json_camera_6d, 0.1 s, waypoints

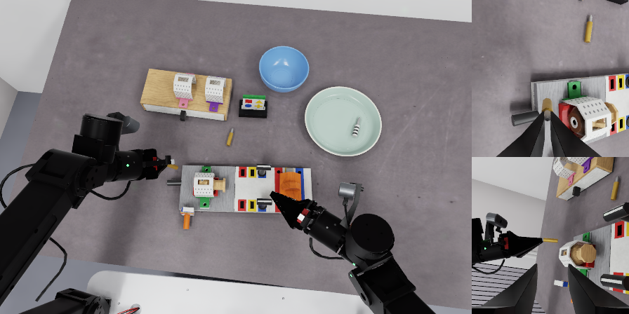R 82 80 610, -78 -49 39, 35 17 92, 27. L -163 18 681, 46 0 89, 88 -9 -46, 5. Camera 763, 0 -31 -95
{"right": {"position": [0.082, 0.080, 0.610], "rotation": [0.518, -0.854, -0.043, 0.352, 0.167, 0.921], "gripper": 0.027}, "left": {"position": [-0.163, 0.018, 0.681], "rotation": [-0.083, -0.996, 0.042, 0.883, -0.093, -0.460], "gripper": 0.005}}

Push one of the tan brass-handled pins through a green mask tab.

{"right": {"position": [0.052, 0.051, 0.596], "rotation": [0.244, -0.969, 0.037, 0.100, 0.063, 0.993], "gripper": 0.026}, "left": {"position": [-0.111, 0.021, 0.635], "rotation": [-0.112, -0.993, 0.026, 0.618, -0.090, -0.781], "gripper": 0.000}}
